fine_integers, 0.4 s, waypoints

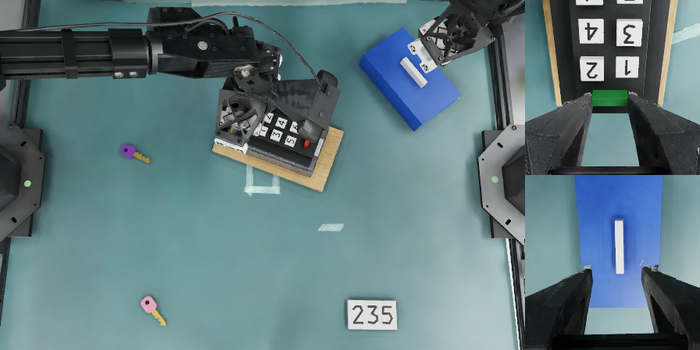R 182 -257 141, 16 18 -97, 58 -81 -5, 34. L 92 15 89, -1 -3 -100, -94 35 0, 23. Camera -149 -7 769, 21 1 -98, 0 -100 -1
18176,-25676,14058,-28628,-9156,-3092,3360,9179,1549,8907,17783,-25604,237,2328

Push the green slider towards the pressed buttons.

18186,-25702,14058,-28627,-9168,-3090,3456,9086,1237,10198,17668,-25447,656,0
